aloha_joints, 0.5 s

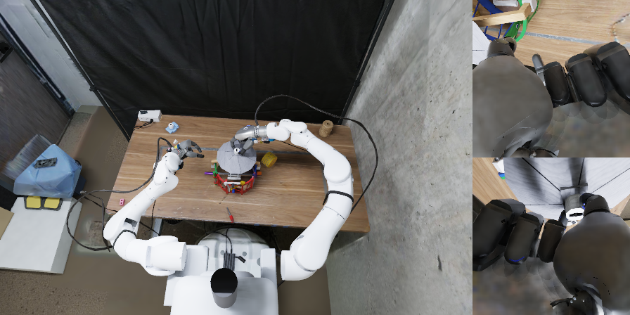R joints 51 -37 -124 -75 24 36 19, 567 10 290, -13 11 -99, -71 -70 2, 24, tips -71 -146 229, -69 -179 230, -31 -138 134, -12 -143 127, 7 -146 125. L joints 36 57 18 -134 2 64 -31, 554 197 262, 3 -56 -83, 84 46 -29, 31, tips -53 150 220, -52 191 221, -18 147 127, 0 153 117, 17 159 112. Camera -125 -11 1378, 51 2 -86, 5 -100 1
[0.626, 0.996, 0.311, -2.336, 0.032, 1.114, -0.543, 0.32, -0.053, 0.150, 0.220, -0.052, 0.191, 0.221, -0.018, 0.147, 0.127, 0.000, 0.153, 0.117, 0.017, 0.159, 0.112, 0.896, -0.648, -2.166, -1.317, 0.419, 0.621, 0.340, 0.25, -0.071, -0.146, 0.229, -0.069, -0.179, 0.230, -0.031, -0.138, 0.134, -0.012, -0.143, 0.127, 0.007, -0.146, 0.125]

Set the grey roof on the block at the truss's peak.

[0.626, 0.996, 0.311, -2.336, 0.032, 1.114, -0.543, 0.35, -0.053, 0.150, 0.220, -0.052, 0.190, 0.221, -0.018, 0.147, 0.127, 0.000, 0.153, 0.117, 0.017, 0.159, 0.112, 0.849, -0.645, -2.141, -1.297, 0.386, 0.625, 0.320, 0.00, -0.071, -0.146, 0.229, -0.069, -0.179, 0.230, -0.031, -0.138, 0.134, -0.012, -0.143, 0.127, 0.007, -0.146, 0.125]
